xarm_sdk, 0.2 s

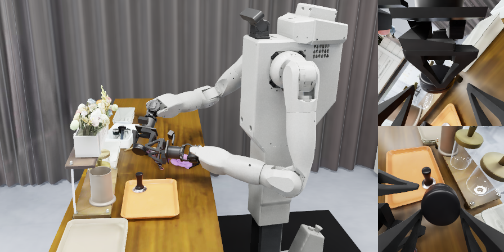R 609 -75 143, 40 67 -62, 89 -45 9, 64. L 575 -49 132, 93 -37 2, -22 -58 -78, 90. Base. Camera 781 1733 902, -20 -92 -34, -98 21 0
right.set_servo_cartesian([609.4, -74.6, 143.3, 172.2, -51.0, 69.4])
right.set_gripper_position(603)
left.set_servo_cartesian([575.3, -48.7, 132.2, -88.7, -38.6, -112.7])
left.set_gripper_position(846)
base.move(0.0, 0.0, 0.0)

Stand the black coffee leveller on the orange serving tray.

right.set_servo_cartesian([609.3, -74.5, 143.3, 172.3, -50.9, 69.3])
right.set_gripper_position(484)
left.set_servo_cartesian([600.3, -57.4, 134.6, -88.7, -38.6, -112.6])
left.set_gripper_position(850)
